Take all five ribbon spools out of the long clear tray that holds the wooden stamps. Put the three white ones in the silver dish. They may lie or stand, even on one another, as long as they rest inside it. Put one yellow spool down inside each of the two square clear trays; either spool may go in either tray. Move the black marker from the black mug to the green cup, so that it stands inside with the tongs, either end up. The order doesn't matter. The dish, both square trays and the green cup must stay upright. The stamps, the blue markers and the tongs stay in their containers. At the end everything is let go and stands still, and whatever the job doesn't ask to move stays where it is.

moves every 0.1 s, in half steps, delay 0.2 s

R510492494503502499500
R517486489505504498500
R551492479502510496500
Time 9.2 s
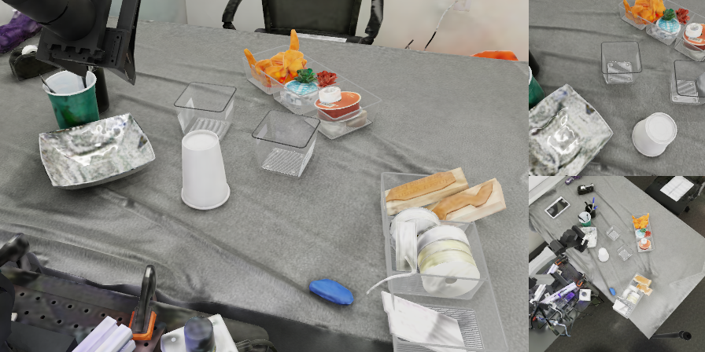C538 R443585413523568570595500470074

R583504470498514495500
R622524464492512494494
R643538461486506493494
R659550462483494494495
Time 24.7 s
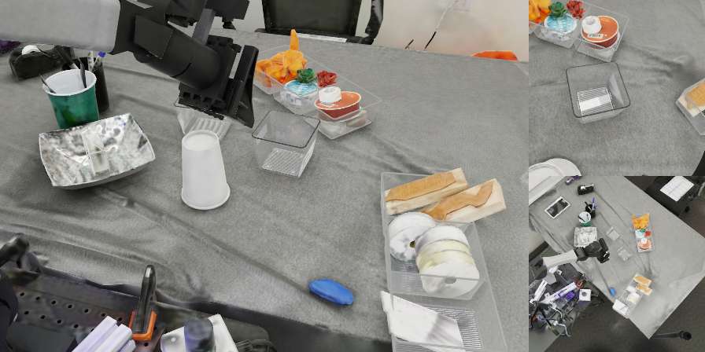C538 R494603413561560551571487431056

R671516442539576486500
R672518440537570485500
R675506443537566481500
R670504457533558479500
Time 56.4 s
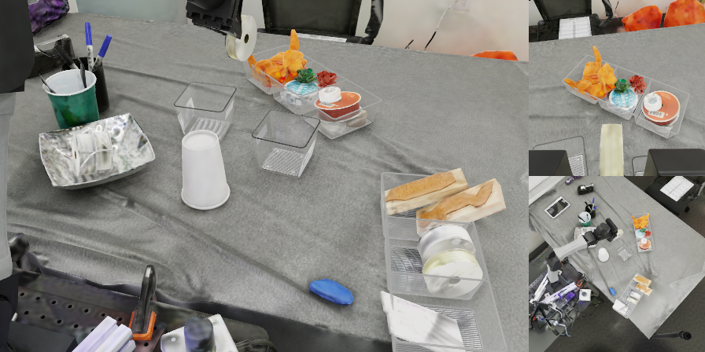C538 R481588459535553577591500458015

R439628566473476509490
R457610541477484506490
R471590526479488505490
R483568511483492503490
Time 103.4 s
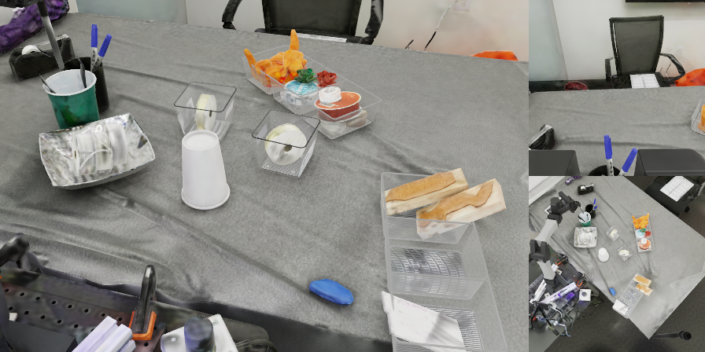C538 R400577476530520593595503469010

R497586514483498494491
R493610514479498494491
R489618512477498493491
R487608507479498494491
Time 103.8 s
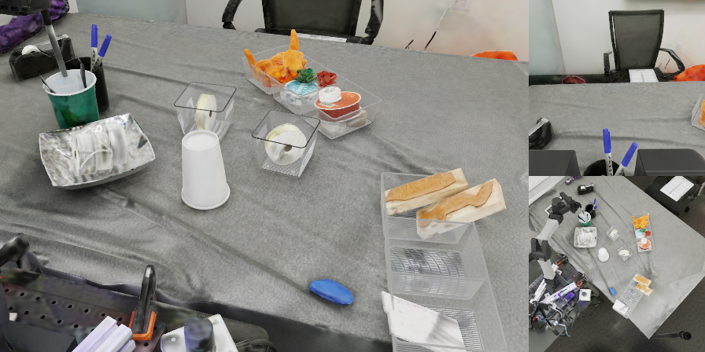C538 R400587478531525592595499468010

R487600504480496494491
R487582500485496494491
R483570498487496495491
R484554496488496496491
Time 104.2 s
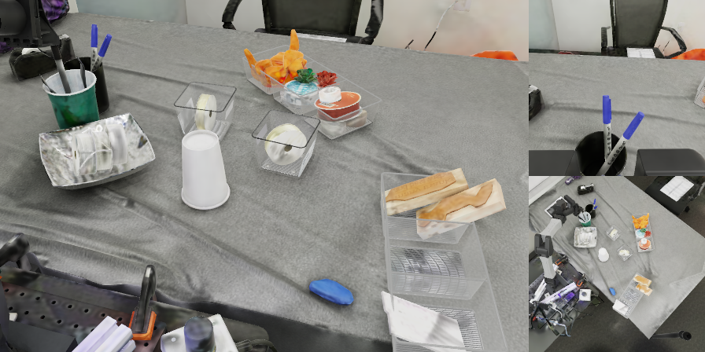C538 R400603479532534588595493469010

R482546495490496497491
R485530494495496497491
R485518494496496498491
R487510495
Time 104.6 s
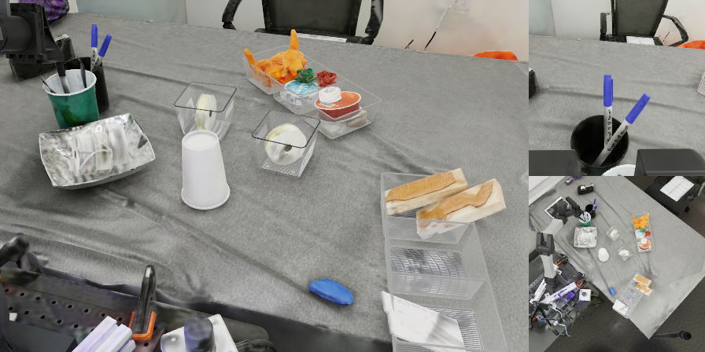C538 R400610479532538587595490469010

R489510495
R489510495
R488510496
R489510495
R489510495
R491510495
R493510496
R497510496
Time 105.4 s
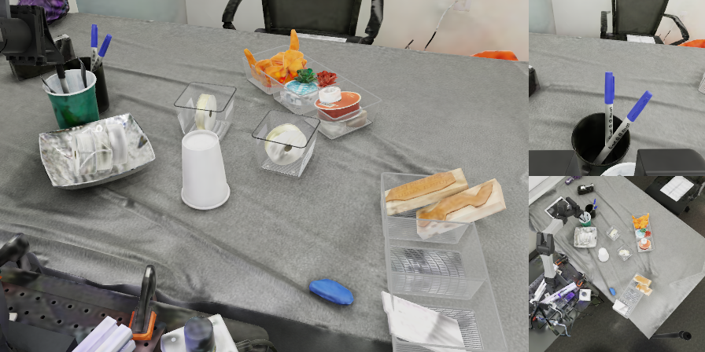C538 R399610479532538587595490470010

R499508497
R501506498
hold
hold
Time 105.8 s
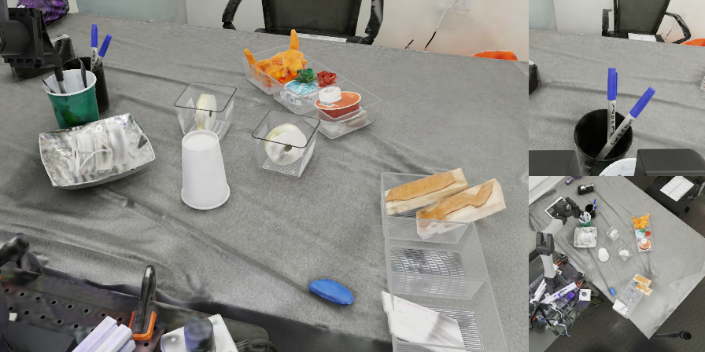C538 R398611478532539587595489470010

R499498502500500500519
R499498502500500500519
R499496502500500500518
R499498502
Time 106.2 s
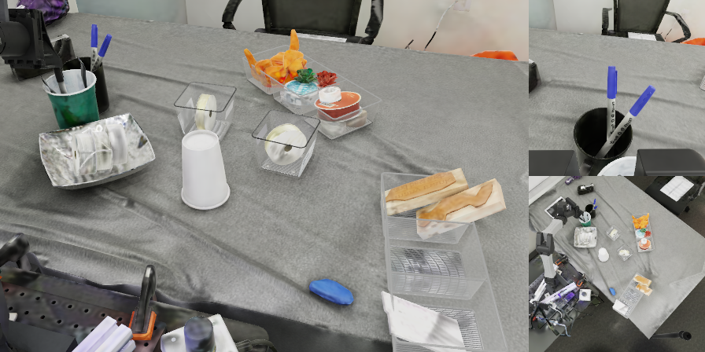C538 R398612478532539587595489470030

R499486502504500502500
R499474502505498503500
R497440501512498504500
R494406499518498505500
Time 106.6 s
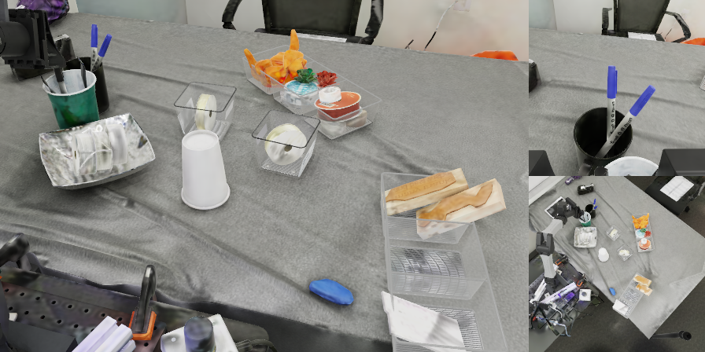C538 R398612478532539587595489470028

R493358483527498509505
R490310468535496511505
R503314420531494509516
R516346380523494507513
R526412370510496503511
R526460383
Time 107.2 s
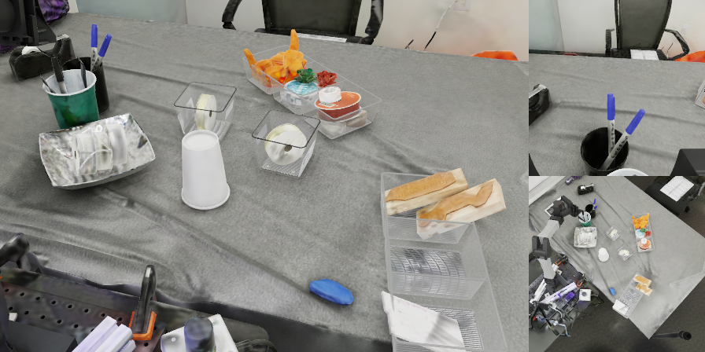C538 R398592469529530591596496471048

R517480419
R511482438502498501500
R506468467
R506458480508500502500
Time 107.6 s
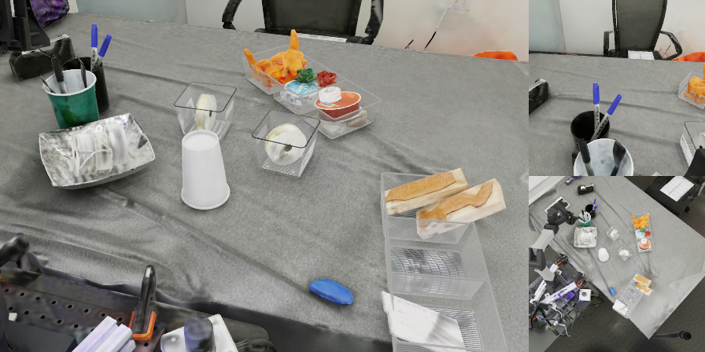C538 R401591454528532591596494473050

R503458486508500502500
R503462486508500502500
R505462487508500502500
R505462487508500502500
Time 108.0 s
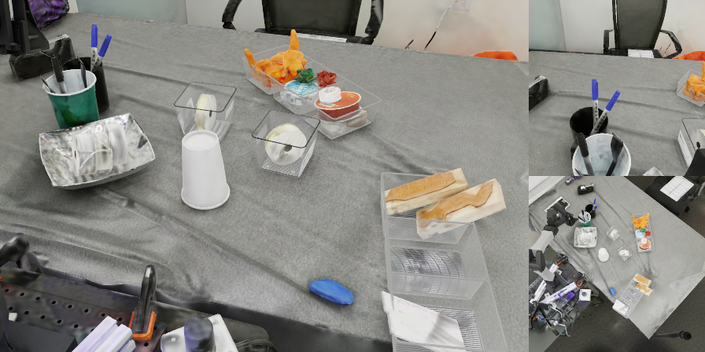C538 R402591453527531591596495473050

R504466488505500503500
R504480493
R502498496
R501510498
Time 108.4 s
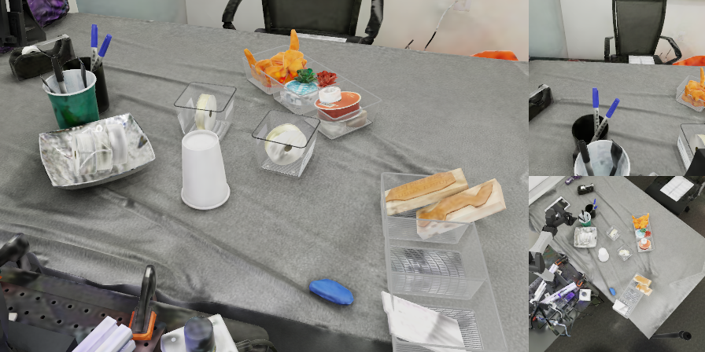C538 R402585452527527592596498473050

R501510498
R501510498
R500508500
R499506502
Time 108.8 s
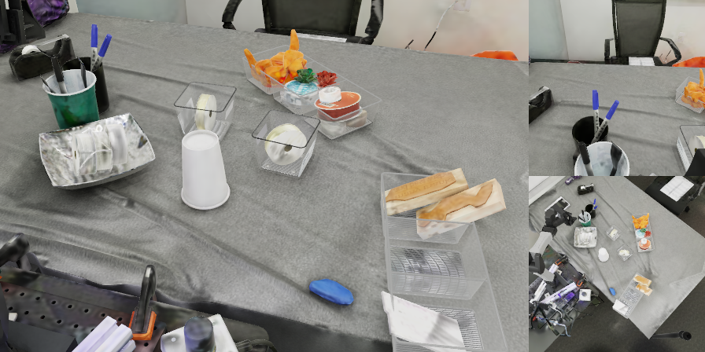C538 R402585451527528592596497473050

R499504502
hold
hold
hold
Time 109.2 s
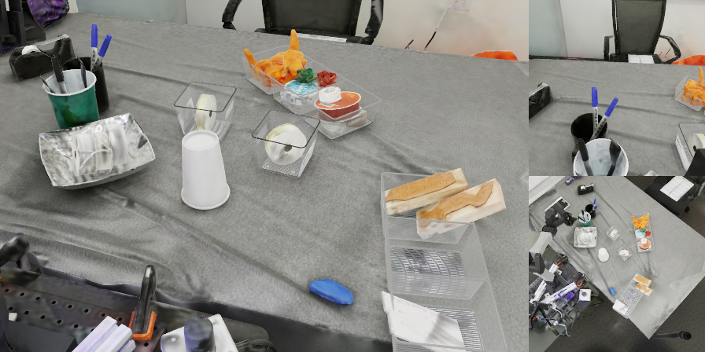C538 R402586451527529592596496473050

hold
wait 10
R501496503
R501496503
R501496503
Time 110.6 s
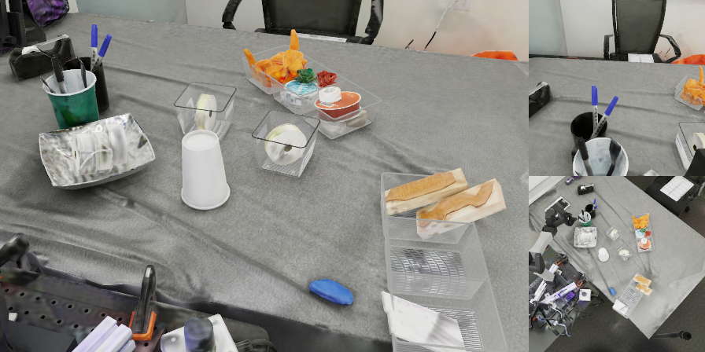C538 R402586451527529592596496473050

R501496503
R499496502
R500496500
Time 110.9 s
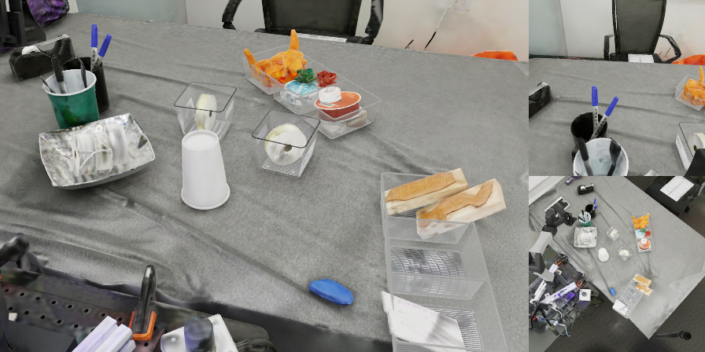C538 R402586451527529592596496473050

done
